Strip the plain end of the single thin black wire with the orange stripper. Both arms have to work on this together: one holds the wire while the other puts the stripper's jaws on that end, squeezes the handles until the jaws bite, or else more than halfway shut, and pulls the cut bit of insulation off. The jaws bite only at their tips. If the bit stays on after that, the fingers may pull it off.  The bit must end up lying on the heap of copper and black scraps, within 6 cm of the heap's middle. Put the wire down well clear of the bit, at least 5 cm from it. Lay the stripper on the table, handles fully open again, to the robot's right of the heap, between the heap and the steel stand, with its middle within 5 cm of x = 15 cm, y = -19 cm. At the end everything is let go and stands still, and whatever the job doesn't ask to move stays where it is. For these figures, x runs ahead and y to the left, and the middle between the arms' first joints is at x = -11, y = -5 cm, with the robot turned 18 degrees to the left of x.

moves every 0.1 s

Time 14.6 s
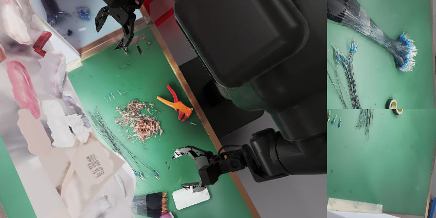C583 R446707335441558444430498571095e563638390 L512708215423558474466498594095e634637264

L499503506501503498500
L497506513501507496500
L493510525501514493488e505506457
L490515535502519490488e501512444
L487518545501525488480
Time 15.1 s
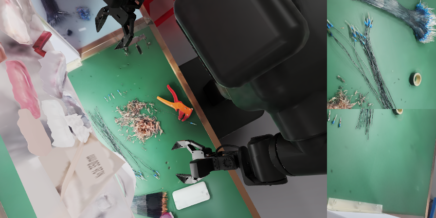C583 R446707335441558444430498571095e563638390 L511715226428569492487498599086e633641249

L484519550501528487485
L483520551499529486480
L482519549497529486486
L482518547496528488482
L482517543494526490487
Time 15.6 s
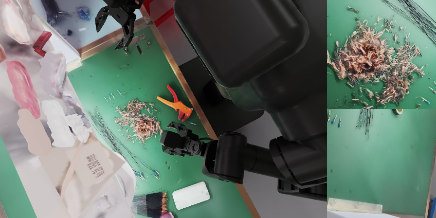C583 R446707335441558444430498571095e563638390 L506727252453586520535498593060e610657224

L484519541493524490483
L484519541493524491488
L484521540492524492484
L485523540491524492488
L486521536491522493486
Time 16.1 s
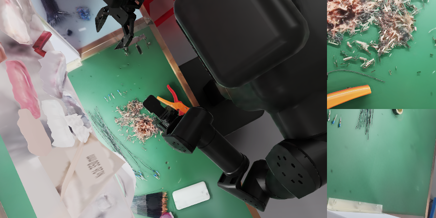C583 R446707335441558444430498571095e563638390 L500739273478595523570499572039e574665217

L487519532491521494490
L492514522492515496491
L494510513494510497494
L497505505496504498500
L496500500
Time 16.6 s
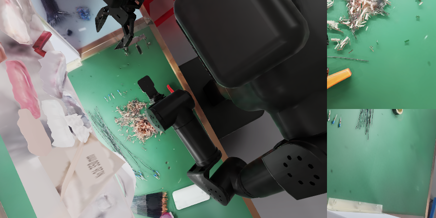C583 R446707335441558444430498571095e563638390 L498745283488598518583499556029e553663220

L498499498
L497499497e504502502
L498500499e508504504
Le510505505
Le509505504
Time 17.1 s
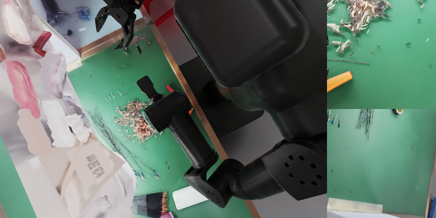C583 R446707335441558444430498571095e563638390 L498745282488598517582500557028e550662219

Le508504504
Le509504504
Le509504504
L500503500500500500492
L500506501500500500492
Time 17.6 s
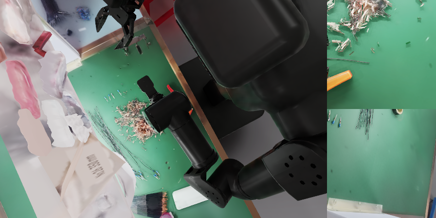C583 R446707335441558444430498571095e563638390 L498745282488598517582500557025e550662219

L500505501500500500494
L500505501500501500491
L501507502500501500492
L501507501500500500494
L500505500
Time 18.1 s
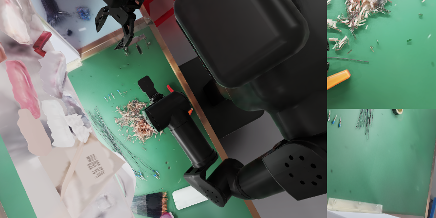C583 R446707335441558444430498571095e563638390 L498748283489598517583500556015e550662219

L500505500
L500505500
L501505500e495497496
L501505500e494496496
L498505497
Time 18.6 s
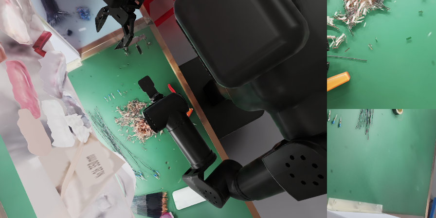C583 R446707335441558444430498571095e563638390 L498750284488598518583499556015e549662219

L500505497
L501505499
L500505499
L500506499
L500500500
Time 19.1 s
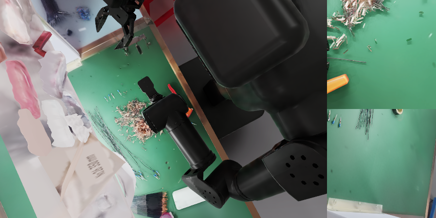C583 R446707335441558444430498571095e563638390 L497751284488598518583500556015e549661218

L500500500
L501502499
hold
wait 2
L500502500
L500503500
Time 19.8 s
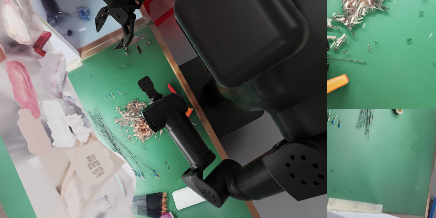C583 R446707335441558444430498571095e563638390 L497751284488598518583500556015e548661219

L500500500
L500500500
hold
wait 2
L500501500500500500494
L500501500500500500494
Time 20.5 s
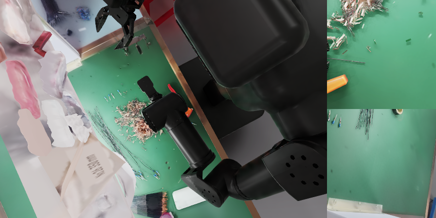C583 R446707335441558444430498571095e563638390 L497751284488598517583500556012e548661219

L500501500500500500486
L501502500500500500489
L502501499500500500494
L502500500
Le496497496
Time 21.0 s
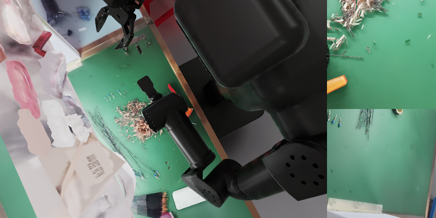C583 R446707335441558444430498571095e563638390 L497751284488598518583500556001e548661219

Le495497496
L498500498
hold
hold
hold
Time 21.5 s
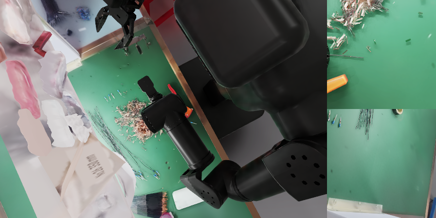C583 R446707335441558444430498571095e563638390 L497751284488598517583500556001e547661218

L500499500500503499500
L500499498500505499500
L498499497500508500500
L498499496500510501500
L496499494499511501500
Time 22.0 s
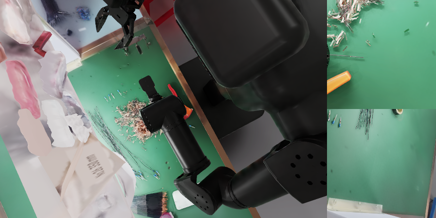C583 R446707335441558444430498571095e563638390 L497751284491598520588499547001e543657215

L496498494499511501500e479482489
L496494495499509501500
L496491495499508501500
L497487498500507500500
L498484499499506500500
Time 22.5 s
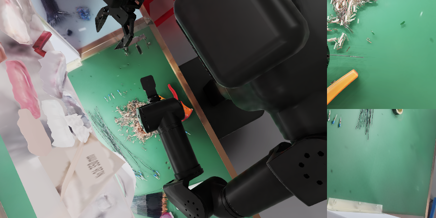C583 R446707335441558444430498571095e563638390 L497748282494598520595499533001e535650210

L498486499499504501500
L499490501
L500495501
L500498500e496495498
Le496495498
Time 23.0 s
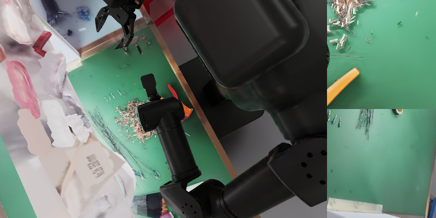C583 R446707335441558444430498571095e563638390 L497743282495598520596499529001e533647209

L498500499
hold
hold
hold
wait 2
R505503496501495499500 L504499495500505500500
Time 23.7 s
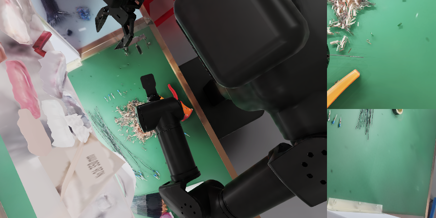C583 R446707335442558443429498571095e561637392 L497743282495598520596499528001e532646208

R509506492501489499500 L508498489500508500500
R518512485503479498500e471488532 L514497477500514500500
R526517480505471497500e459487537 L519496470500518500500
R534522475507463496500 L520497465498520501500
R537524472508460497500 L520497466498520501500
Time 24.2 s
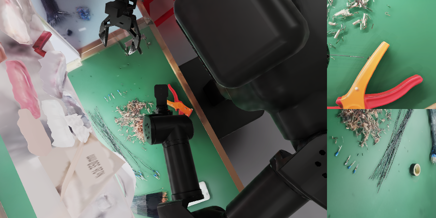C583 R459715325476565428405498530095e545634404 L505742272500598522600500500001e530633196

R537524470508459499500 L522499467499520500500
R538524469508459500500 L522501465499520500500
R535523471507464500500 L522502465499520500500
R532521473506468501500 L522503466499520500500
R533522475506474502500 L517503472498515500500
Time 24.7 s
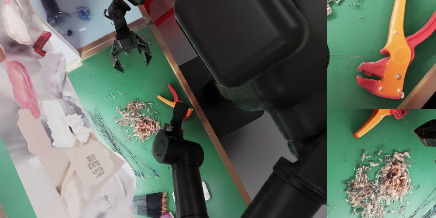C583 R477726313520574435405500470095e519636407 L515742258507598521594500466001e531620188

R533521475505478503500 L513502479498510500500
R538523474505480503500 L506500490500505500500e505496495
R540525474505480503500 L502500496e505500496
R543524473504481502500
R541523473504483503500
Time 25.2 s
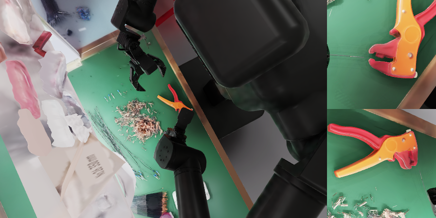C583 R499740301537582456424500435095e511647397 L518743253509598519591500458001e532617186

R536521476503485503500
R533518478502487502500
R523513485501492502500
R517508488501495501500
R507505495
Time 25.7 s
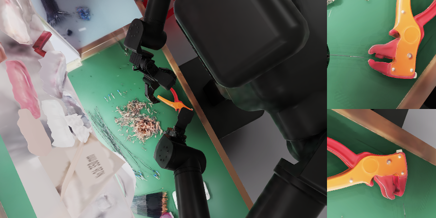C583 R512748293541585466436500423095e512654389 L518743253509598519591500458001e532617186

R502501497
hold
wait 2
R501501500500501500495 L501503500
R502502500500501500495 L501506501
R503504500500501500495 L501508502500501500500
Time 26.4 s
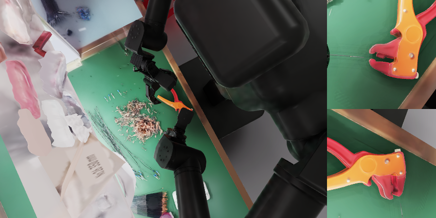C583 R512748293540585466436500423092e512655388 L518744253509598519591500458001e532618186

R502505500 L501509502
R502509500 L501509502
R502513499 L502509501
R501512499 L503507503
R500509499 L503505503
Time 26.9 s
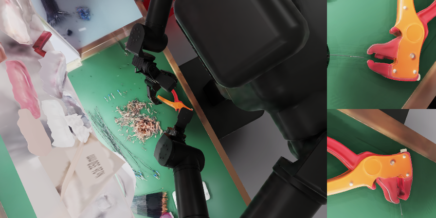C583 R513753293540585466435500424090e513656386 L519748254509598519591500458001e531621188

R499503500499501500495 L504503505
R498498500499501500495 L503501506
R498496502500500500487 L504500507
R498496502500500500489 L504500508
R499497501500500500492 L504500507
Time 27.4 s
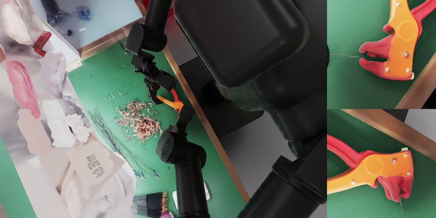C583 R512753293540585466435500424078e512656387 L520749256509598518591500458001e531622189

L503499506
L502499504
L501500502
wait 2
R499498501500500500493
R498495502500500500493
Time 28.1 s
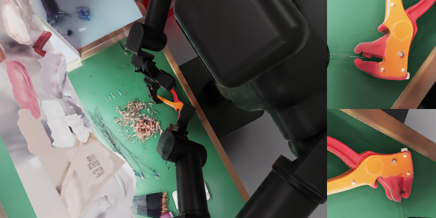C583 R512752294540585466435500424074e512655387 L521749257509598519591500458001e531623189

R497494502500500500481
R497494502500500500483
R498496501500500500468
R498497500500500500471
R499498500500501500460
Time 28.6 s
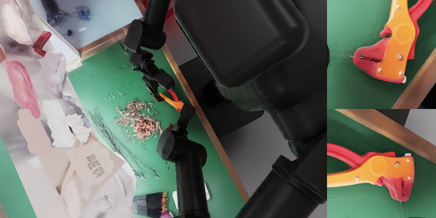C583 R511750295540585466435500424049e512655388 L520749257509598518591500458001e530623189

R499498498499501500466
R503499499499500499477 L500499501
R505499500499500499481 L500498501
R506498503500500499481 L500498501
R507497505500500500481 L500497501
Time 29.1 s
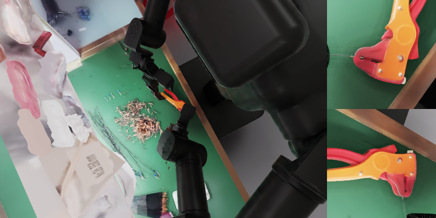C583 R511749295540585466435500424040e512654390 L521748257510598519591499457001e530623189

R508498508 L498498500
R509499511 L497499499
R510499512 L497499498
R508499509 L497499498
R504499504 L498500498
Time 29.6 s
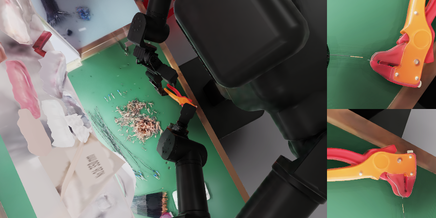C583 R514749300540585466435500424040e513651393 L521748257509598519590500457001e530622189

R502499501
hold
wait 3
R499494502 L500500500
R498489504500501500490 L500499500
R494487508500504500490 L500498500
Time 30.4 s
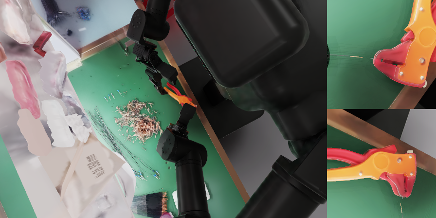C583 R513746301539585464434499425040e514649396 L521748257509598519591500458001e530622189

R494487509500506500490 L500498500
R483490510501516500490 L500498500
R476491509501526500490 L500497500
R473495505502530500490 L501498501
R478498500502531500490 L501498501
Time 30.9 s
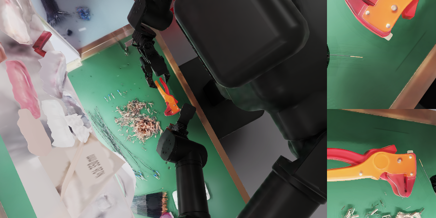C583 R501742304522586454410499456040e522645400 L520747257509598519591500458001e530621190

R481500484501532500490 L501499504500508499500
R485502472500532499490 L500500506500516499500
R489503472499524499490 L498501507500524500500
R494504479499516499490 L498502507499529500500
R494506489499509500490 L498504506499524500500
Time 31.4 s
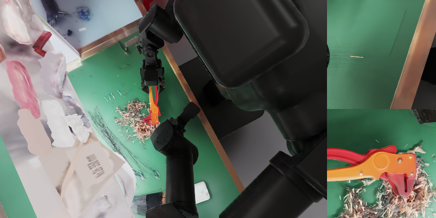C583 R494744296501587450400500497040e537652390 L520747261515598515570500428001e521618196

R497507494499505500490 L498505504499518500500e491503511
R498506499500502500514 L500507501499512500500e500508505
R499503499500501500510 L502508505501507500500
R499503497500500500523 L502505503500504500514
R500504497500500500517 L502502501500501499512
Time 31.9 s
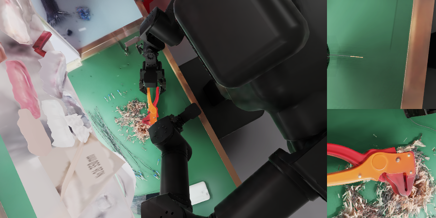C583 R493746295500587450400500500053e539653388 L519750262517598512557500418002e519620199

R501505496500500500520 L502499500500500499523e507506495
R501506496500500500513 L502498501500500500517e509507493
R501504497500500500507 L502499503501500500512
R500501498 L503499503501500499505
hold
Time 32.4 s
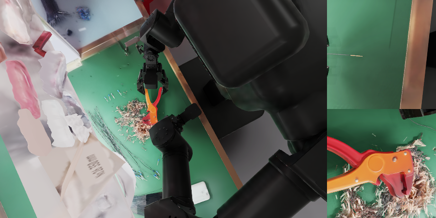C583 R494747294499587450400500500073e538654387 L519749262517598512557500418025e521621197

hold
hold
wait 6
R502498502500500499483 L501495498500500500506
R503495504500500499483 L502490497500500500506
R502493504500500500465 L503483494499500500514
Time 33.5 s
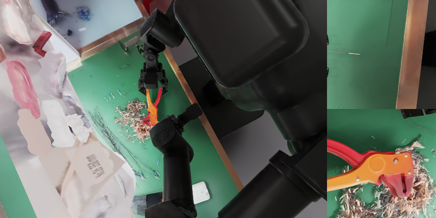C583 R494746294500587450400500500064e539653387 L521746261518598512557500418030e522619196

R502494504500500501470 L504480492499500501511
R501496503500500501460 L507479487500500501516e513485481
R499498502500500500471 L510479483500500500512e516484479
R498495502500501500481 L514478478500500500518
R498492502500501500481 L516478475500501501514
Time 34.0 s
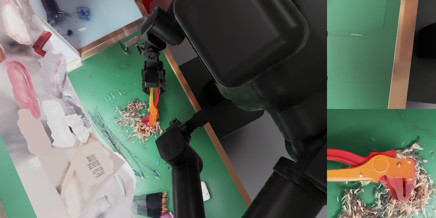C583 R495745295500587450400500501040e539652389 L525737255517598512557500418049e527612188

R499491503500503500481 L518480472500500500517
R499492505500506501490 L517481474500500500512
R499494510499515501490 L511486480500500500511
R501496516499522500490 L508490486500500500507
R504498522499527499490 L503495492
